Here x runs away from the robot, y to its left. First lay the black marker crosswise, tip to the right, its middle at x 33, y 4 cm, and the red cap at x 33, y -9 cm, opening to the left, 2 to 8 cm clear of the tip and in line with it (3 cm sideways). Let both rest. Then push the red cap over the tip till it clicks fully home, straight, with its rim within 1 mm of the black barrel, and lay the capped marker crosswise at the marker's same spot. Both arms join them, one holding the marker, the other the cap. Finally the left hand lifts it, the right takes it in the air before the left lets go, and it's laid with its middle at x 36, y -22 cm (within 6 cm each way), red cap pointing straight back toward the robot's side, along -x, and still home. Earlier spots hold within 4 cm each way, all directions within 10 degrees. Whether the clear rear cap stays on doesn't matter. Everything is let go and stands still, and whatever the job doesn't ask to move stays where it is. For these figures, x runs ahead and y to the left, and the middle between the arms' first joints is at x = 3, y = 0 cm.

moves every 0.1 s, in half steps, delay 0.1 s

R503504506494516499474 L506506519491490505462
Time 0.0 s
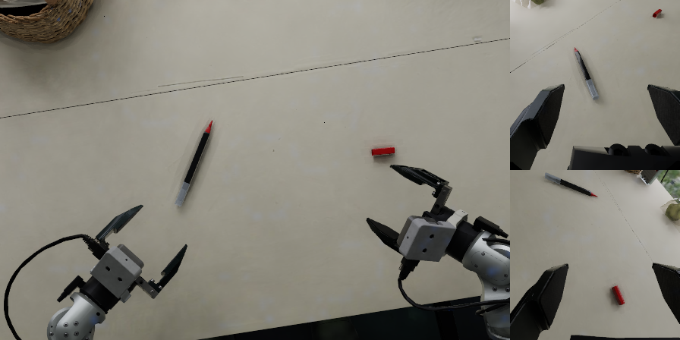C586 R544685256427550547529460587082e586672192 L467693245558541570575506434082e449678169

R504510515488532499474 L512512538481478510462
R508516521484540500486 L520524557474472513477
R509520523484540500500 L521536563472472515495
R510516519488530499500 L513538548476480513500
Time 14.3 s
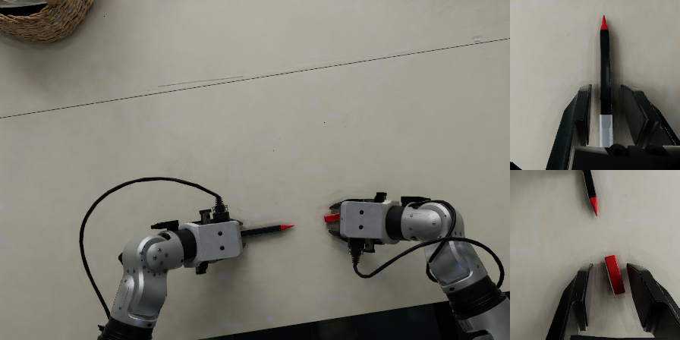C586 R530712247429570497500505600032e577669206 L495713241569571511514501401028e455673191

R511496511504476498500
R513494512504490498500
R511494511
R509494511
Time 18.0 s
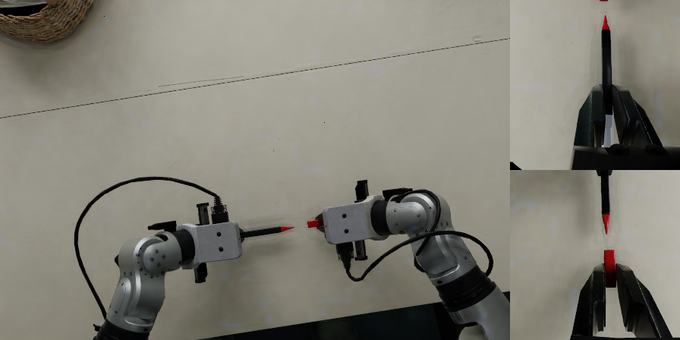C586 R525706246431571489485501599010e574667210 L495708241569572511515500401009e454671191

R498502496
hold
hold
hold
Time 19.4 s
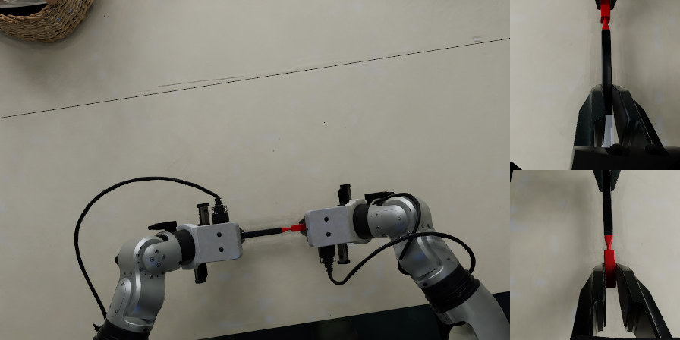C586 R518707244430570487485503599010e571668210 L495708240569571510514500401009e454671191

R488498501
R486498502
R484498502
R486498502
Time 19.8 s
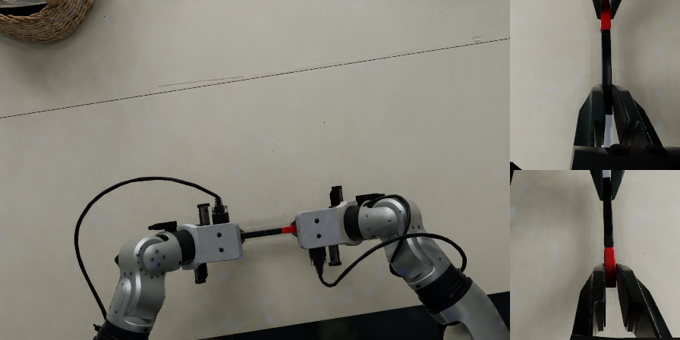C586 R515707243430570487486503599010e570668211 L495708240569571510514500401009e454671191

R486498500
R482498500
R484498500 L504500500
R490498501 L504498500
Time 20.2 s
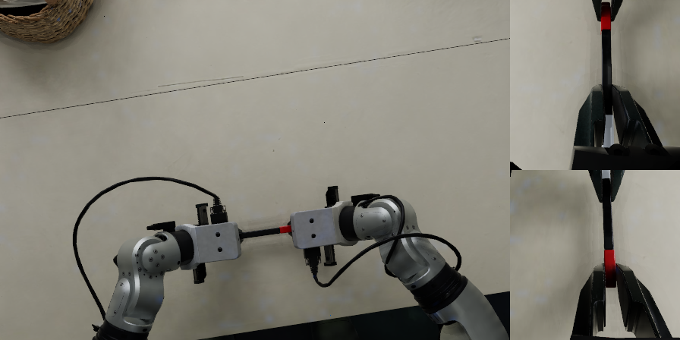C586 R514707243431571488486504599010e569669211 L494708240569572510515500401009e453671191

R490498501 L504498500
R490498501 L506498501
R492498501 L506498501
R492496501 L506498501
R492496501 L506498501
R492496501 L506498501
R492496501502498500521 L506498501
R492496501502498500521 L506498501
R492496499502498500515
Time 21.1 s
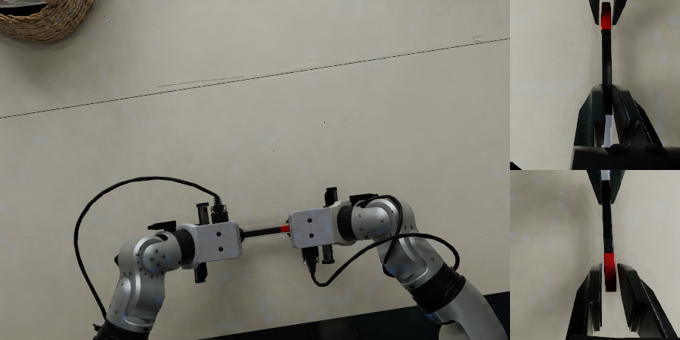C586 R513707243431571488486503599022e569669212 L495708241569571510514501401009e454671191

L492504497
R504500502 L492504497
R504500504 L494502497
L494504497
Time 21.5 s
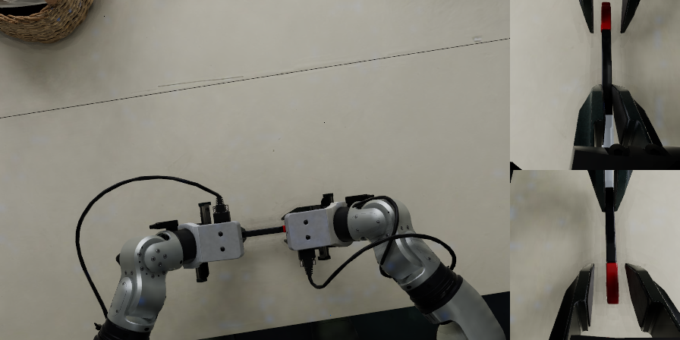C586 R512706243430571487485503599030e568669212 L495708241570571511514501401009e454671192

R510488503 L496510498
R514478504 L496516498
R514470502 L496520500
R504476500 L498516498
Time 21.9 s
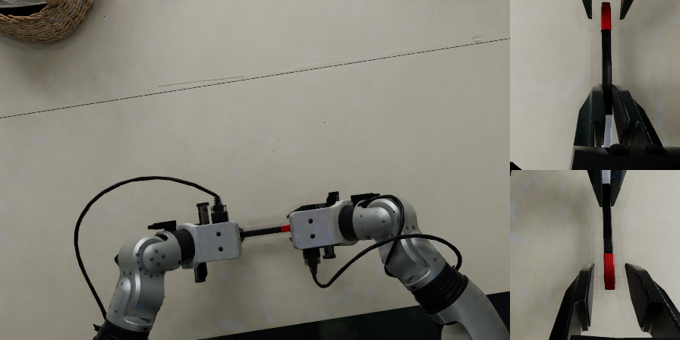C586 R514705244432572489486502599030e570668212 L495709241570571511514501401009e454671191

R504480498 L500516498
R504480498 L498516498
R504478500 L498516498
R504478500 L498516498
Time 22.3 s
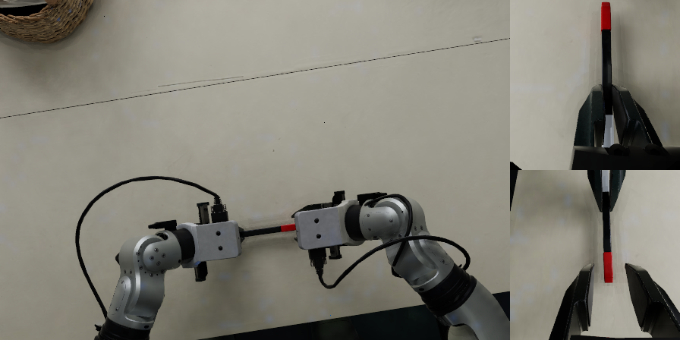C586 R516702244432572489486502599030e571666212 L495710241570571510514500401009e454672191

R504480500 L500516498
R506480499 L500516498
R502484500 L498514498
R500490500 L498510498
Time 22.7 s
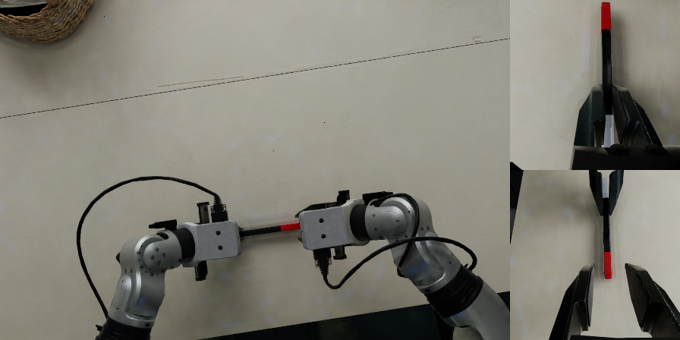C586 R517699244432572488485502599030e572665212 L495712241570571511515500401009e455672191

R498494500 L500508496
R498494500 L500508496
R498494500 L500506496
R498496500 L502504498
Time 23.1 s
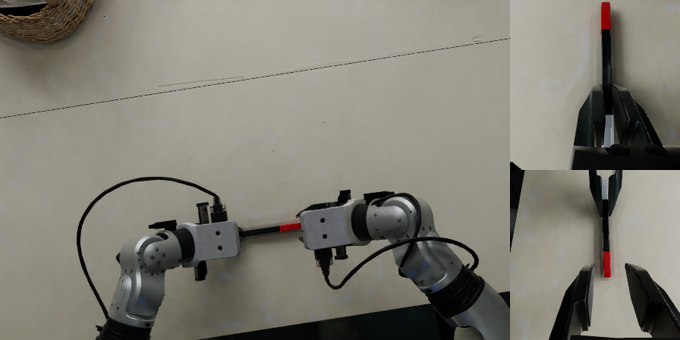C586 R517699244432572488485502599030e572665212 L494712241570571510515500401009e455673191

hold
hold
hold
hold
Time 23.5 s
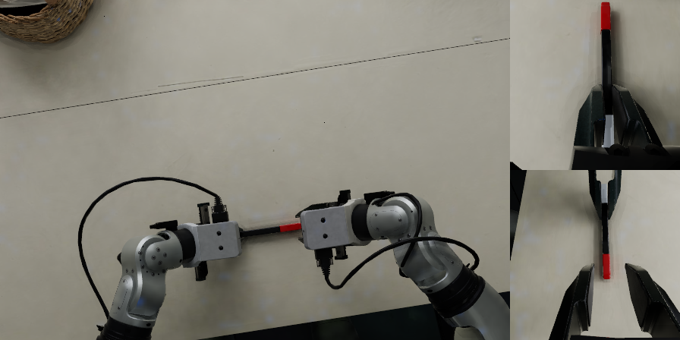C586 R517698244431571488486502599030e572665212 L494713241569571510514500401009e455673191

hold
L500500500500500500521
L500500500500500500521
L500500500500500500515
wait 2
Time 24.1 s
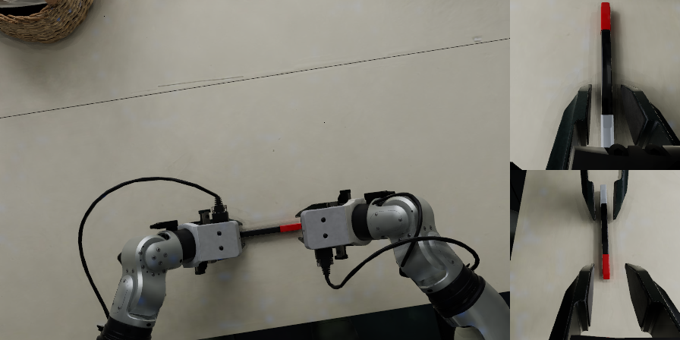C586 R517698244431571488486502599030e572665212 L495713241569571510514500401028e455673191

hold
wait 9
L500500500500500500471
L500500500500500500471
L500500500500500500485
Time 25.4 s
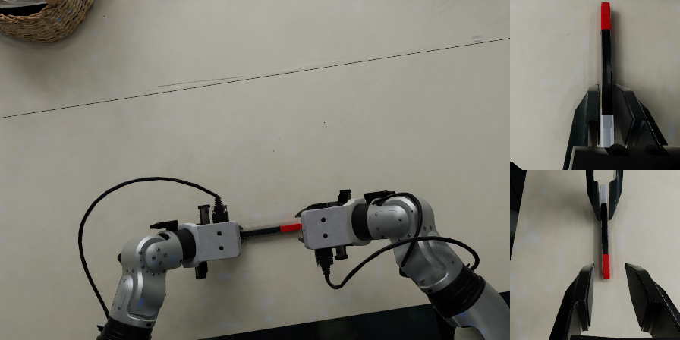C586 R517698244431571488486502599030e572665212 L495713241569571510514500401012e455673191

L500500500500500500491
L500500500500500500491
L500500500500500500491
L510480501
L522460505
L551442510
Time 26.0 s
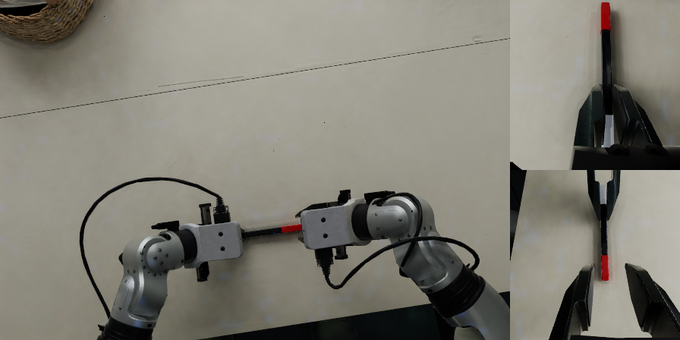C586 R517698244431571488486502599030e572665212 L496712240569572510514500401009e455673192

L575436515
L569442512
L548454506
L520472502
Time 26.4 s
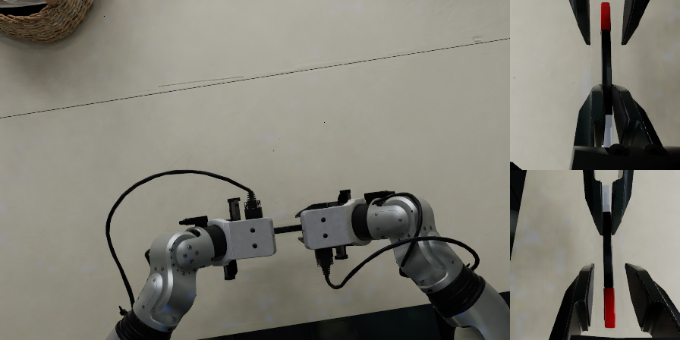C586 R517698244431571488486502599030e572665212 L506702243569572510514501401009e458670197

L510486501
L504492500
L504492502
L504492502
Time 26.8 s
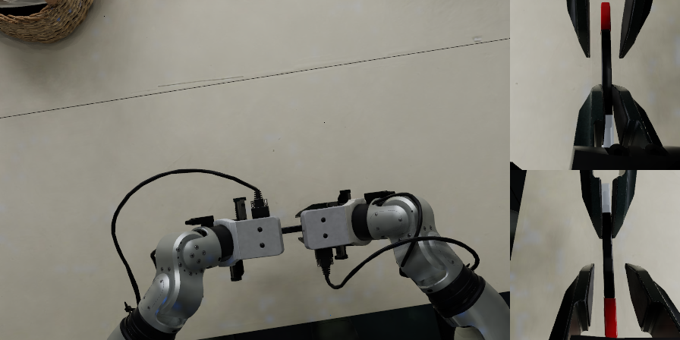C586 R517698244431571488486502599030e572665212 L508700243569572510514500401009e459670198

L504492502
L502496502
hold
hold
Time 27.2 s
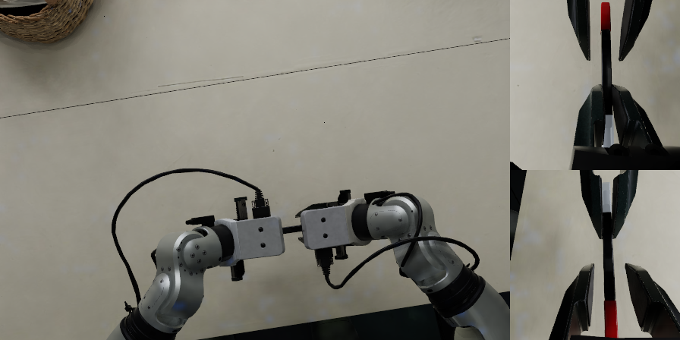C586 R517698244431571488486502599030e572665212 L508699243569572510514500401009e459669198

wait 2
R500500500500500500470
R500500500500500500470
R500500500500500500484
R500500500500500500492
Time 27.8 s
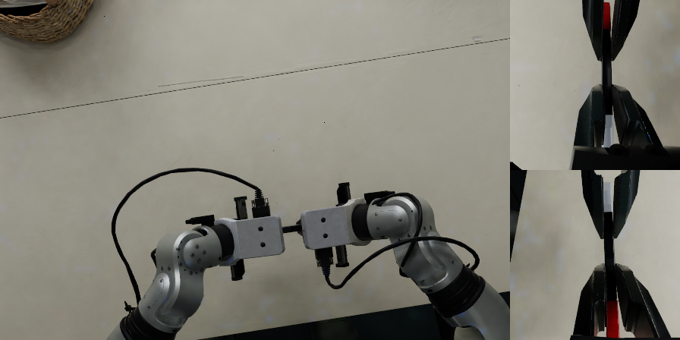C586 R517698244431571488486502599009e572665212 L508699243569572510514500401009e459669198

R500500500500500500492
R500500500500500500492
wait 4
L500500500500500500527
L500500500500500500527
L500500500498500500520
hold
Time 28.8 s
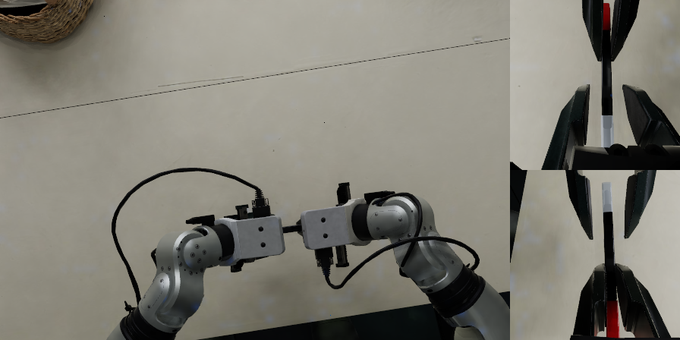C586 R517698244431571488485503599009e572665212 L508699243569571510514500401033e459669198

hold
hold
hold
L490488497500500500540
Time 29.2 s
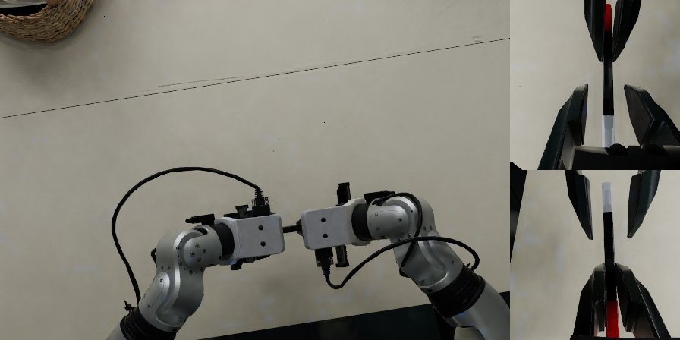C586 R517698244431571488485503599009e572665212 L508699243569571510514500401035e459669198

L478474495500500500540
R512500503500516500492 L461458493500500500531
R524500505500532500492 L448448494502498500512
R537496508500544502492 L441450491
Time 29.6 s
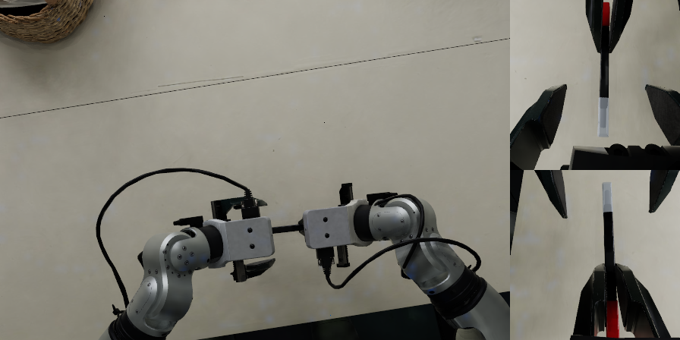C586 R518699244430571492491503600009e574665211 L503695243569572510515500401079e456667197

R543492511502544502492 L439454489
R549492514502546502492 L449464492
R551492514502544500492 L459474491
R550492516502546500492 L474488495
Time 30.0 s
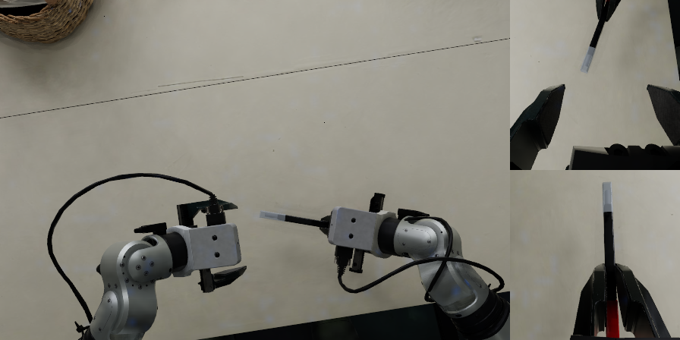C586 R527700246431572511519504598009e580667205 L494687241568572511515501401081e450662194

R552494516504546500492 L486496498
R552496516504546500492 L494500501e490484497
R556496517502546500492 L494500501e490482497
R556498519502546500492 L496502500
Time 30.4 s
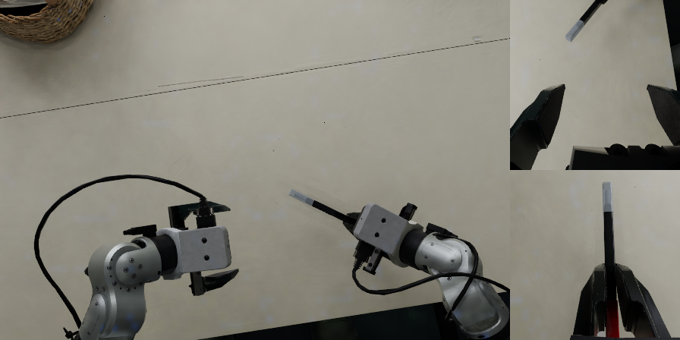C586 R536700248437572530546503589009e584670198 L492686241569572510514501401081e449661193

R556500517502546498492
R555504514502544498492 L496502502
R557506515502544498492 L496500502
R557510515502546500492
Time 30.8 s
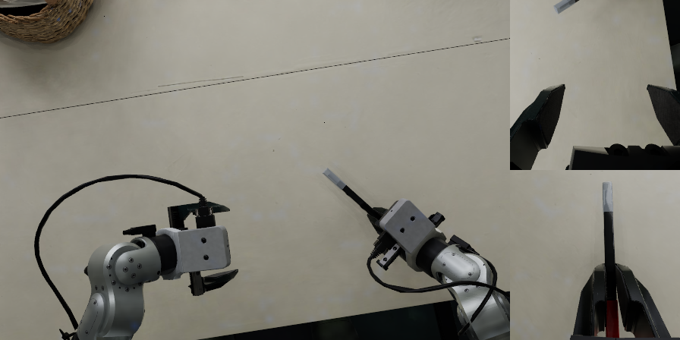C586 R545701250448572546569503573009e585673193 L491686240569572510514500401081e448660193

R557512515502546498492
R555518512500546498492
R551520510500542498492
R538516506500530498492 Le496486500
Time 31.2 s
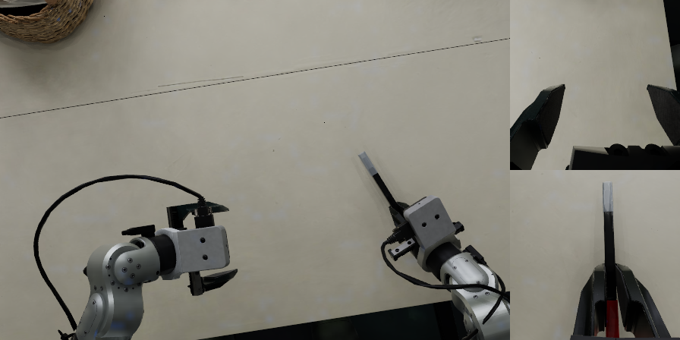C586 R554704252462571559586503551009e582678189 L491686240569572510515500401081e448659193

R532518504500526496492 Le494486499
R526522503499524494492
R524524501498522496492
R522520501499518494492
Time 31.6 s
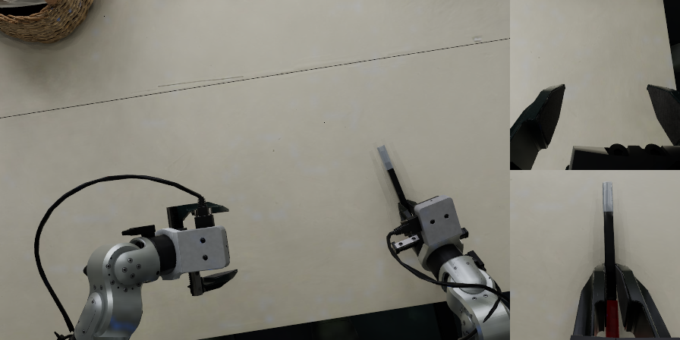C586 R558707253472571564593504536009e579682187 L491686240569572510515500401081e448658193

R518518500500514496492
R512516501500518496492
R510518499500522496492
R508518497498526496492
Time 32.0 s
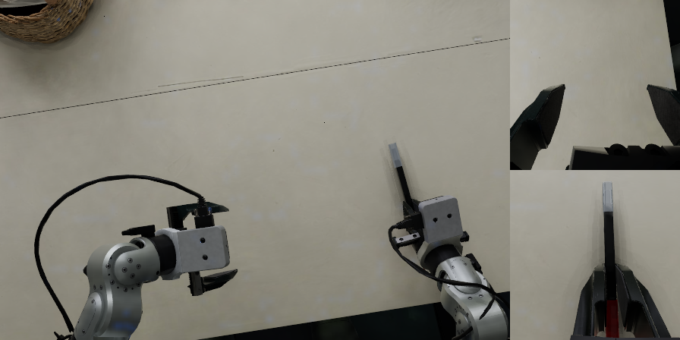C586 R560710254480572567597504526009e576684186 L491686240569572510515500401081e448658193

R508512499499520494492
R506508497499510494492
R506502499501502494492e508498497
Re511496495
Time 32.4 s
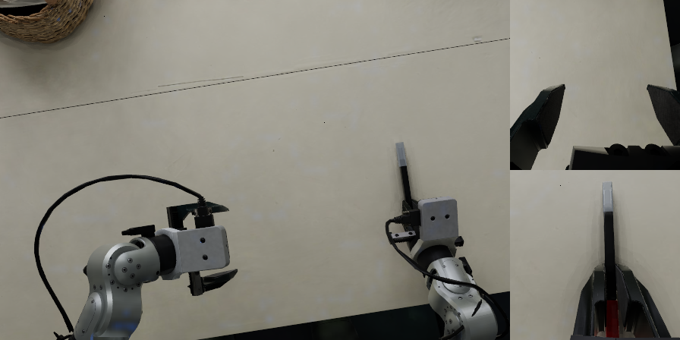C586 R561712254488572568599503514009e571687186 L491686240569572510515500401081e448658193

R492502497
R489504495
R495502495
hold
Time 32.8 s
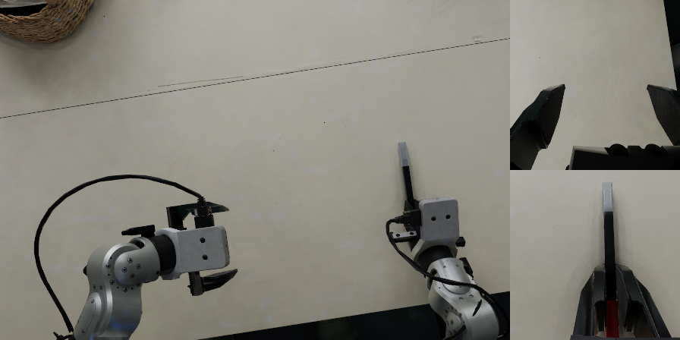C586 R561712254489572568599502514009e572686185 L491686240569572511515500401081e448658193

hold
hold
hold
hold
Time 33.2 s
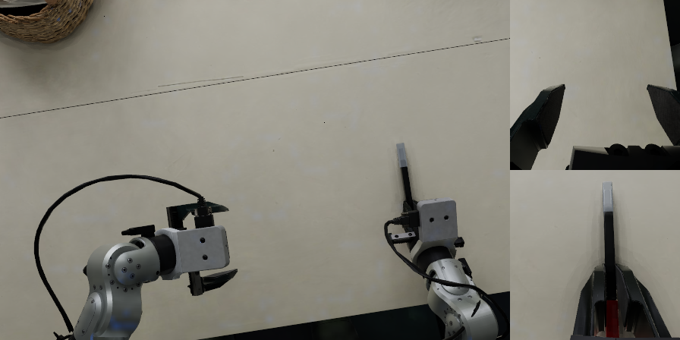C586 R561712254488572568599501515009e572686185 L491686240569572511515500401081e448658193

R500502500500500500522
R500502500500500500522
R502500502500500500516
hold
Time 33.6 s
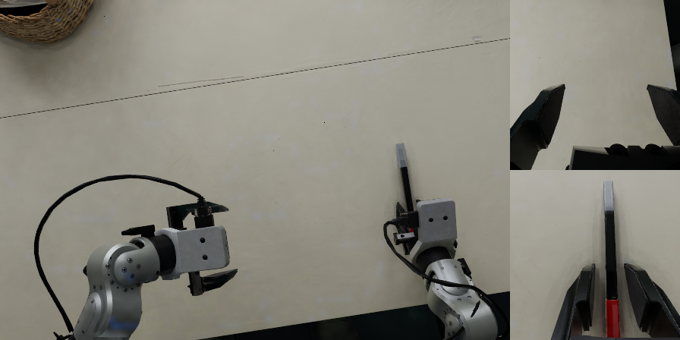C586 R561712253488572568599501516029e572686185 L491686240569572511515500401081e448658193

hold
hold
hold
R500480498500500500540
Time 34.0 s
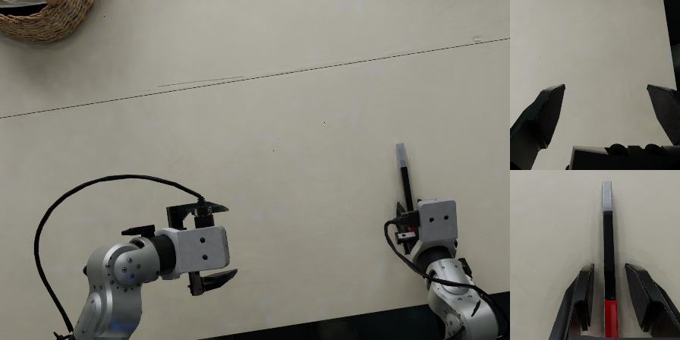C586 R561712254488572568599501515030e572686185 L491686240569572511515500401081e448658193

R501462494500500500540
R502438482502500500526
R503426470500500500507
R504436466
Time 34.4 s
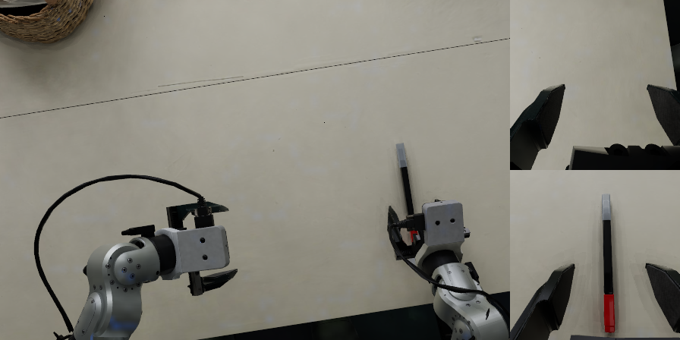C586 R562705252490572569599500514069e572686187 L491686240569572511515500401081e448658193

R492450467500494504500
R488474479499496508500
R493488489
R498500496
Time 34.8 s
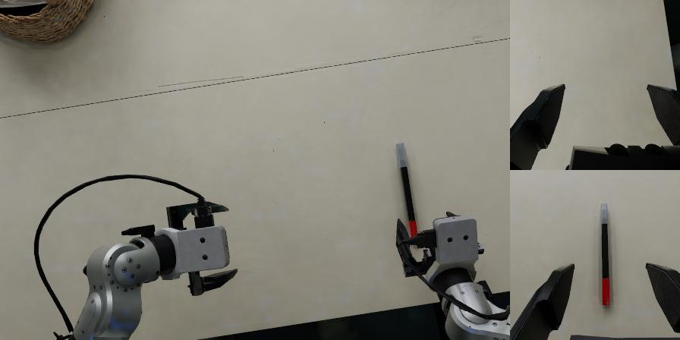C586 R562697248489572569599500516070e576683188 L491686240569572511515500401081e448658193

hold
hold
R504502498
hold
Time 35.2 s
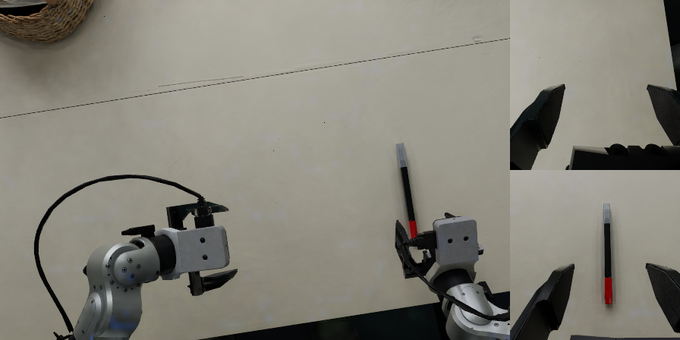C586 R561697248488572569599502516070e576683188 L491686240569572511515500401081e448658193

hold
hold
hold
hold
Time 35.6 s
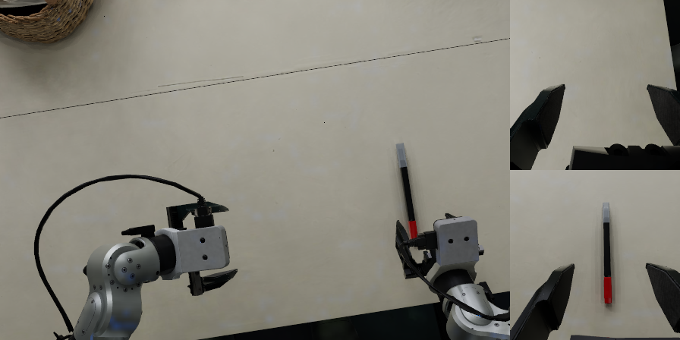C586 R562697248488572569599501516070e576683188 L491686240569572511515500401081e448658193

hold
hold
hold
hold
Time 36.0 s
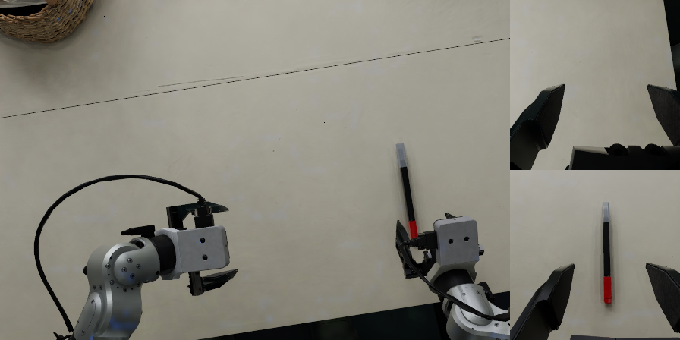C586 R562697248488572569599501516070e576683188 L491686240569572511515500401081e448658193

hold
hold
hold
hold
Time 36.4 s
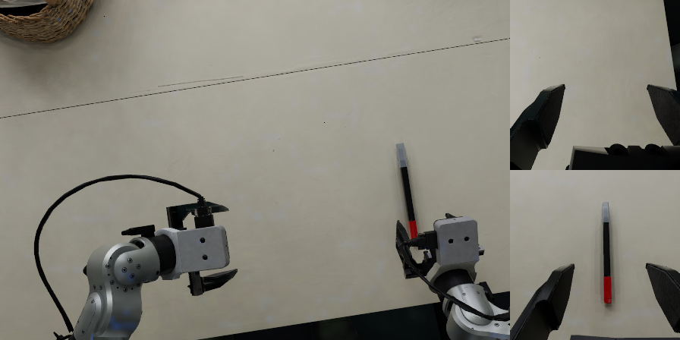C586 R562697248488572568599501516070e576683188 L491686240569572511515500401081e448658193

done
